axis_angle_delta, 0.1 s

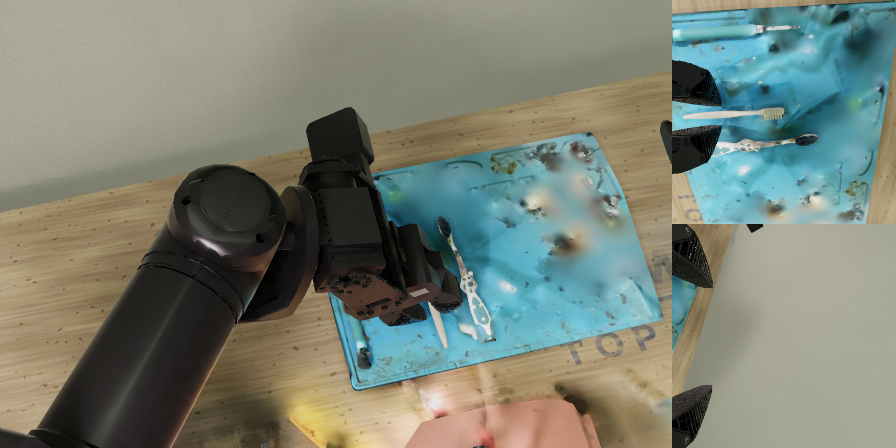R 483 -343 260, 94 24 -24, 25 -97 1, 92. L 490 -138 21, 7 -43 -90, -21 -89 41, 18. Camera 162 94 761, 52 -20 -83, -37 -93 0

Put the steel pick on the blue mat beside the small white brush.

left position: 0.0 0.9 1.8; rotation: 0.98 0.08 0.16 0.2; gripper: 1.9
